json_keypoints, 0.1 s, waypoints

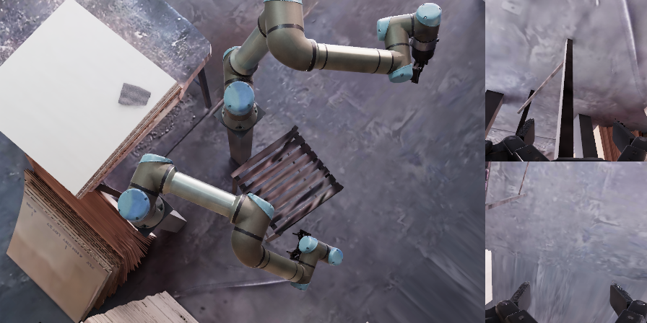R -441 -812 237, -36 1 -93, 21 -97 -9, 88. L -549 -57 -384, 52 21 -83, -37 93 1, 88. Camera -397 125 1797, 13 -14 -98, -73 -68 0
{"right": {"points": [-396.9, -813.0, 348.4, -451.8, -759.7, 241.5, -429.6, -864.5, 232.0]}, "left": {"points": [-611.1, -83.2, -285.2, -568.4, -7.4, -383.7, -529.0, -107.5, -385.0]}}

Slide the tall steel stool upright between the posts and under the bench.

{"right": {"points": [-397.8, -812.9, 348.0, -452.5, -759.4, 241.0, -430.3, -864.3, 231.3]}, "left": {"points": [-609.3, -76.9, -305.5, -565.5, -1.3, -403.7, -525.6, -101.2, -403.9]}}
